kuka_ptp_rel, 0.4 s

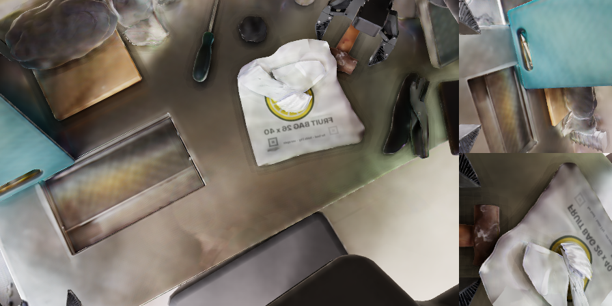R joints -54 -45 58 -32 3 -56 86, 420 -363 17, -24 35 -90, 82 57 1, 108. L joints 56 9 46 -161 22 49 -36, 262 327 169, 77 -23 -60, -29 -96 0, 108. Camera 202 11 944, 15 -8 -99, -46 -89 0

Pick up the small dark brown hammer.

R: PTP_REL {A1 0.39, A2 0.25, A3 0.11, A4 0.14, A5 0.57, A6 -0.01, A7 -0.89}
